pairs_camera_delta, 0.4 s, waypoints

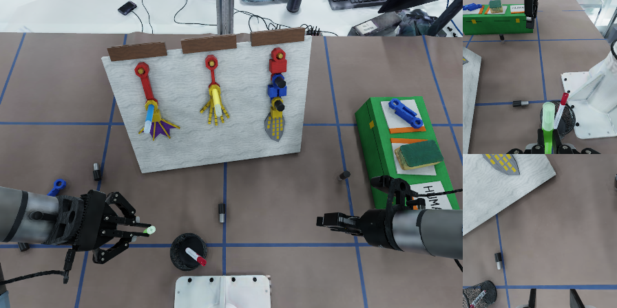R 235 170 617, -46 18 87, 86 34 38, 44. L -186 160 533, 62 31 72, -5 93 -36, 13. Camera 797, 2 -35 -94

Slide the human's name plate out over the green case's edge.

R: position x=+160 y=-27 z=+13 rotation rx=-20.9 ry=+17.8 rz=+31.0 grip=+9 | L: position x=+58 y=+38 z=-13 rotation rx=-4.1 ry=+10.5 rz=+2.0 grip=-13
